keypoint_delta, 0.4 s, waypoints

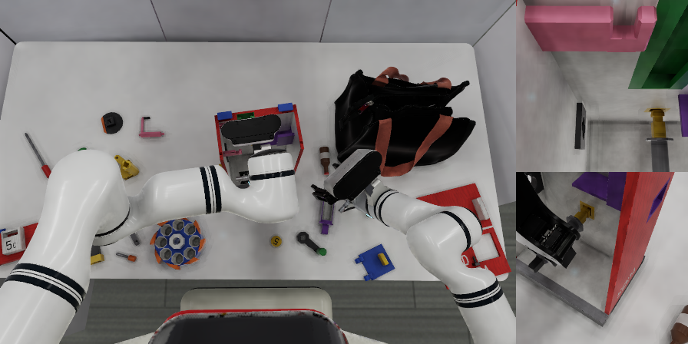R 147 790 192, -33 84 43, 72 -7 69, 60. L 3 782 200, -5 96 27, 99 1 14, 13. Camera 866, 0 97 25, 100 0 0

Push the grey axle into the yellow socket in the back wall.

R500500500500500500500500500 L498499506488501497514501501
